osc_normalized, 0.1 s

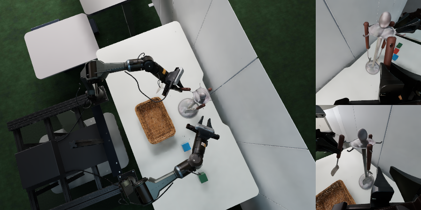R 525 -122 362, 63 67 -39, 73 -69 -1, 29. L 474 78 355, 52 -65 -56, -77 -64 2, 16. Camera 274 -96 1248, 6 15 -99, 93 -38 0

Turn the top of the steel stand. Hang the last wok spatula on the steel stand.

[0.000, 0.000, 0.000, 0.000, 0.000, 0.000, 0.40, 0.005, -0.003, -0.001, 0.000, 0.000, 0.000, 1.00]
